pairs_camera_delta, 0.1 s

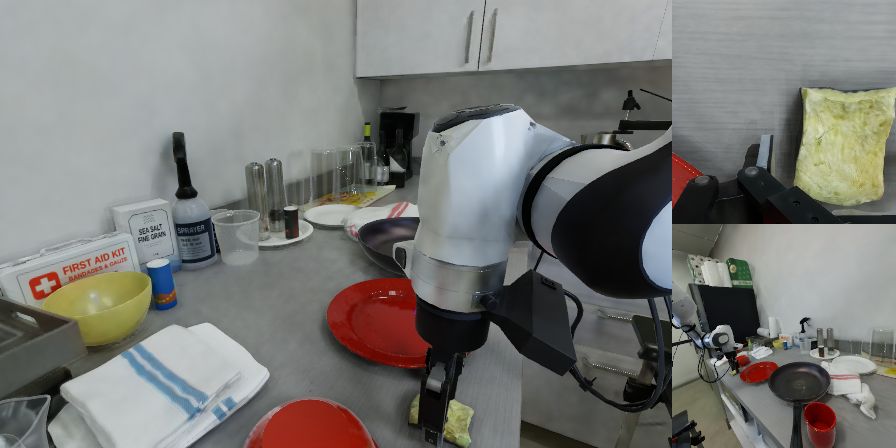R 124 225 406, 1 94 33, -47 29 -83, 74. Camera 363, -1 -95 -32

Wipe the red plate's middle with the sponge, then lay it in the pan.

grip=-40
